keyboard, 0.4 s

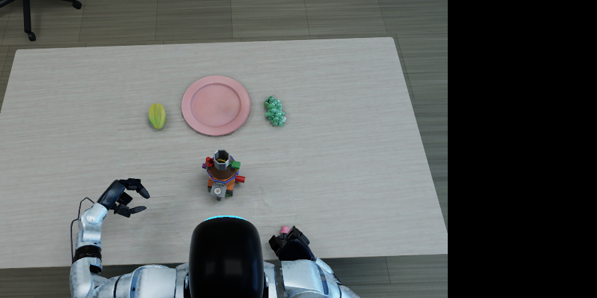R 172 1068 147, -15 92 36, -94 -25 23, 14, tips -51 72 118, -48 92 125, -62 41 42. L -238 942 229, 87 47 -16, 17 2 98, 22, tips 6 73 131, 6 98 128, 45 43 58. Camera 1082, -1 92 38, 100 1 0

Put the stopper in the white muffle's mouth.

R> a1 r44 s2 x14 L> z6
